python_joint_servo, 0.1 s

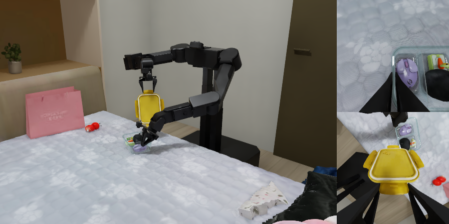R joints -78 43 76 -114 -81 -18 85, 411 -126 282, 16 20 -97, 79 -62 0, 62. L joints 57 -12 -73 53 62 15 -41, 639 58 56, 54 -24 -81, -40 -92 1, 6. Camera 1700 1211 818, -70 -63 -34, -67 74 0
right.servo_j([-1.358, 0.745, 1.321, -1.989, -1.416, -0.309, 1.479])
right.gripper.move(0.062)
left.servo_j([0.996, -0.215, -1.268, 0.921, 1.091, 0.259, -0.716])
left.gripper.move(0.006)

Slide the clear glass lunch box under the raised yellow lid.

right.gripper.move(0.021)
left.servo_j([0.959, -0.327, -1.286, 1.109, 1.072, 0.251, -0.730])
left.gripper.move(0.000)
